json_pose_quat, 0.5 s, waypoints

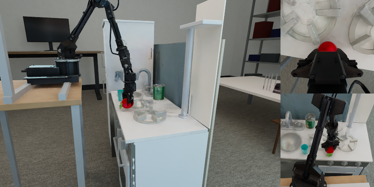R 238 -116 36, -1 0 -100, 14 -99 0, 37. Camera 65 -795 269, 31 91 -27, 95 -32 0
{"arm": {"position": [0.238, -0.116, 0.036], "rotation": [0.000, 0.998, 0.070, -0.003], "gripper": 0.037}}

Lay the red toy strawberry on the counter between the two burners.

{"arm": {"position": [0.236, -0.117, 0.027], "rotation": [0.001, 0.998, 0.068, -0.002], "gripper": 0.000}}
